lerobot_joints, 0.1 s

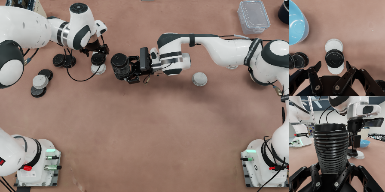R joints -6 95 79 -99 56 186 -151, 409 151 80, -1 97 -26, 100 1 -1, 84. L joints -35 25 9 -122 -4 145 -19, 517 289 53, 0 2 -100, -8 -100 -2, 89. Camera -97 15 1034, 36 1 -93, 0 -100 -1
{"right_j1.pos": -5.6, "right_j2.pos": 95.0, "right_j3.pos": 78.9, "right_j4.pos": -98.6, "right_j5.pos": 56.3, "right_j6.pos": 185.7, "right_j7.pos": -151.1, "right_grip.pos": 95, "left_j1.pos": -34.9, "left_j2.pos": 24.5, "left_j3.pos": 8.7, "left_j4.pos": -122.2, "left_j5.pos": -3.8, "left_j6.pos": 145.0, "left_j7.pos": -18.7, "left_grip.pos": 100}

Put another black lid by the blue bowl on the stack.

{"right_j1.pos": -5.6, "right_j2.pos": 95.0, "right_j3.pos": 78.9, "right_j4.pos": -98.6, "right_j5.pos": 56.3, "right_j6.pos": 185.7, "right_j7.pos": -151.1, "right_grip.pos": 82, "left_j1.pos": -33.7, "left_j2.pos": 24.5, "left_j3.pos": 7.6, "left_j4.pos": -121.8, "left_j5.pos": -5.5, "left_j6.pos": 144.7, "left_j7.pos": -17.5, "left_grip.pos": 100}
